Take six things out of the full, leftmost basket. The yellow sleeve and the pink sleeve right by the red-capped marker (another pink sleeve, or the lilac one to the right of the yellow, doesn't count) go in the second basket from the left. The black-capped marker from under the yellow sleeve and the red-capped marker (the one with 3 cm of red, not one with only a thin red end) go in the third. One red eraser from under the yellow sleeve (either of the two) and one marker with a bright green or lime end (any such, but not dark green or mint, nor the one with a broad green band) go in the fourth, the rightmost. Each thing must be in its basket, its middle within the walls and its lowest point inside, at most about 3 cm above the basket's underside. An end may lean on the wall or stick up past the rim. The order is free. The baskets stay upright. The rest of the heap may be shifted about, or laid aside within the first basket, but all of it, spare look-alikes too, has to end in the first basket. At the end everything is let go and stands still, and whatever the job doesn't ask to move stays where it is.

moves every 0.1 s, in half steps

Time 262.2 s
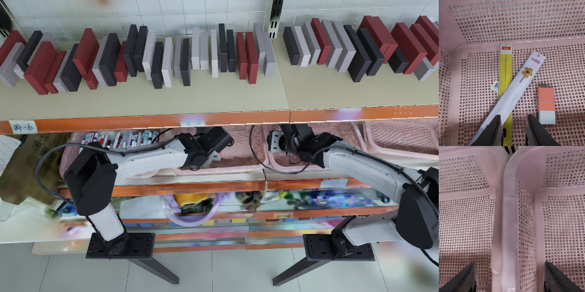C556 R545681377479573565597521507047 L485688375497573569600503501019

L443508495494506509500
L446510492493508510500
L439512491492508509500
L416512488490508510500
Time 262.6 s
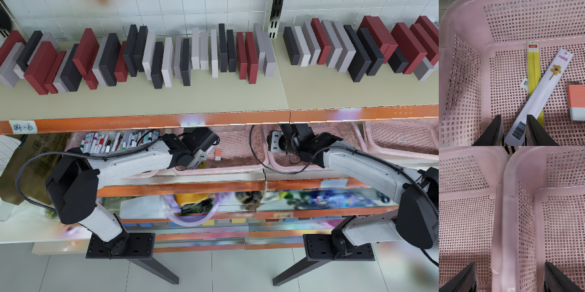C556 R545681377479573565597521507047 L472686374494573568600507501018

L439508491493506507500
R483506495499500499500 L445508491492508509500
R469510489497502497500 L439514488489510511500
R455516486497504494500 L419520485486510511500
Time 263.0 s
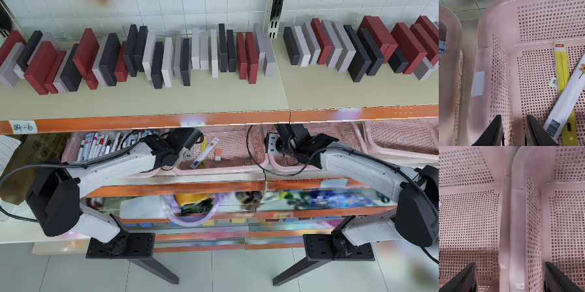C556 R541683375479574564598520509047 L461684373492573567600509502018

R472506495500506497500 L438516489489508509500
R463504500499510496500 L442516488487510510500
R453506502496512493500 L439522488485510510500
R431514499493510490500 L421528484482510513500
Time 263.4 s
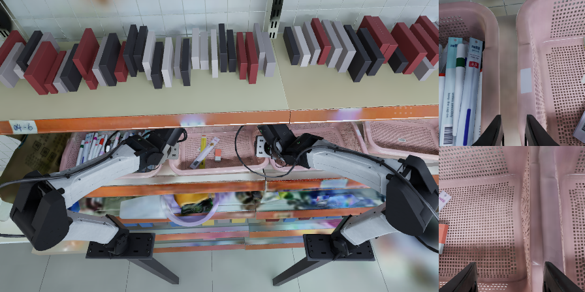C556 R532685374480576562598518508047 L449683373489575566599512502018

R456514499493510490500 L440524487485508510500
R465516499491512489500 L446524487483510509500
R460516500491514486500 L442530488480512509500
R439520499490512485500 L422534485479510510500
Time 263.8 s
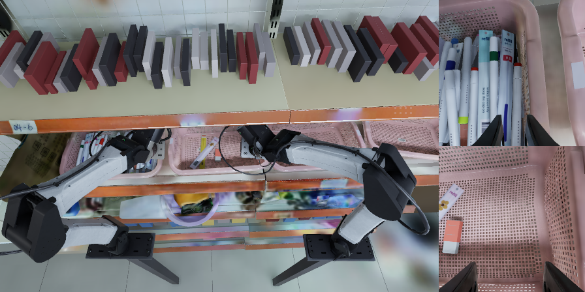C556 R521688374485579559599515506047 L437684372486577562599516503018

R459518496493510487500 L446528487482510507500
R467522496491512486500 L452528486482512507500
R466522498490512485500 L446530489479512507500
R442524499490512482500 L425534488477510509500
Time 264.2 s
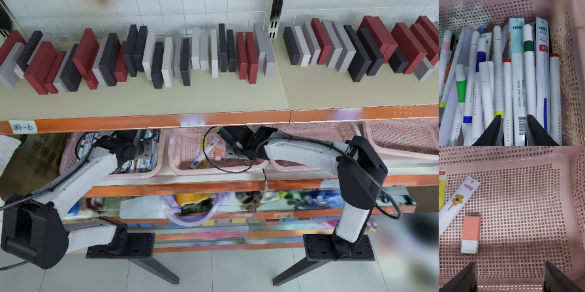C556 R510691374489582556599511503047 L425685372482580557598520504018

R463522495493508485500 L449530489480510506500
R473526493490510482500 L453530488480514506500
R476530496487510482500 L448530491482514504500
R455532503486510480500 L428532491479510505500
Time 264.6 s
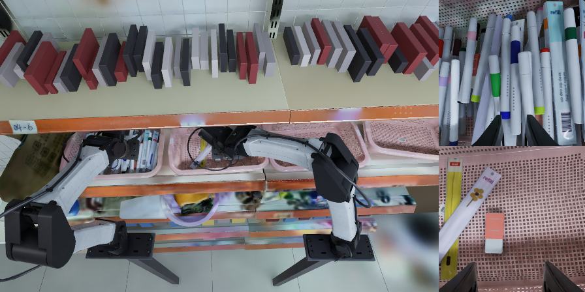C556 R500694374494585552600507501047 L414687371478582552597524504018

R473530496488508483500 L452530492483510503500
R499536496486506483500 L459534493480514503500
R517536500484506485500 L460536498480514503500
R514536508484506487500 L450538499479510502500
